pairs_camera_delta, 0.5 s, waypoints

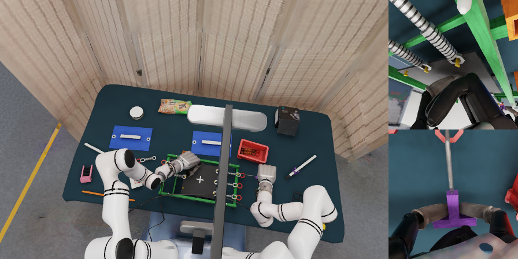R 325 242 1180, 7 48 88, 20 -87 46, 12, tips 14 97 112, 4 114 148, -8 77 94, -25 82 78, -43 75 77. L -5 215 1180, 36 80 48, 66 -58 48, 1, tips 13 98 104, 43 106 137, 34 76 79, 51 74 70, 61 80 51. Camera 1205, 2 -46 -89

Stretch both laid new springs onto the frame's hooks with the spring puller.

R: position x=-14 y=+3 z=+11 rotation rx=+1.3 ry=-6.5 rz=+3.6 grip=-12 thumb thumb_x=+0 thumb_y=+0 thumb_z=+1 index index_x=+0 index_y=+0 index_z=+0 | L: position x=+0 y=+0 z=+0 rotation rx=-0.1 ry=-0.1 rz=+0.0 grip=-1 thumb thumb_x=+0 thumb_y=+0 thumb_z=+0 index index_x=+0 index_y=-1 index_z=+0
